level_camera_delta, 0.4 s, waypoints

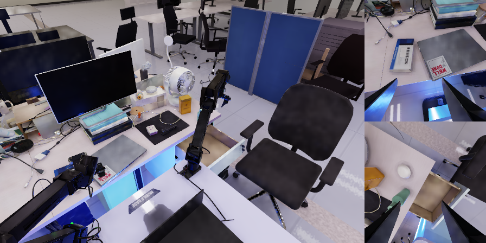R 231 767 1163, -5 98 17, 94 10 -32, 79. L -436 756 567, -41 67 62, 84 1 54, 86. Camera 1124, 0 62 79, 100 0 0

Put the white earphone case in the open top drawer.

R437554579500485486499 L500500500500500500501
